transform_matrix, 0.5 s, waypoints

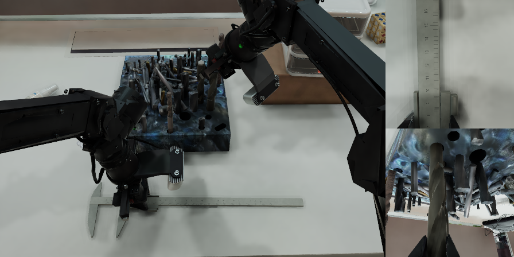R 511 -62 172, 41 42 -80, -70 71 2, 16. L 324 78 14, -3 -30 -95, -100 5 1, 29. Camera -124 13 718, 66 -4 -75, -5 -100 1
right matrix: -0.581 -0.700 0.415 0.511 -0.557 0.714 0.425 -0.062 -0.594 0.016 -0.805 0.172; gripper: 0.016
left matrix: -0.045 -0.999 -0.028 0.324 -0.953 0.051 -0.298 0.078 0.299 0.013 -0.954 0.014; gripper: 0.029

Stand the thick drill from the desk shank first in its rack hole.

right matrix: -0.593 -0.701 0.397 0.512 -0.570 0.713 0.409 -0.060 -0.569 0.016 -0.822 0.156; gripper: 0.000
left matrix: -0.040 -0.999 -0.021 0.324 -0.955 0.044 -0.292 0.078 0.293 0.009 -0.956 0.014; gripper: 0.018
